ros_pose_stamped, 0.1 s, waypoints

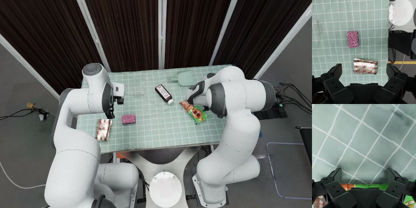R 469 -287 12, -1 1 -100, -84 -54 0, 85. L 332 246 313, 1 -1 -100, -100 2 -1, 85. Camera -102 48 1158, 47 -2 -88, -7 -100 -1
right_pose: {position: {x: 0.4688, y: -0.2875, z: 0.0115}, orientation: {x: -0.877, y: 0.480, z: 0.007, w: 0.004}}
right_gripper: {position: 0.0850}
left_pose: {position: {x: 0.3319, y: 0.2464, z: 0.3129}, orientation: {x: -0.699, y: 0.715, z: -0.009, w: 0.001}}
left_gripper: {position: 0.0849}

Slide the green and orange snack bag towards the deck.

right_pose: {position: {x: 0.4607, y: -0.2844, z: 0.0158}, orientation: {x: -0.876, y: 0.481, z: 0.001, w: 0.001}}
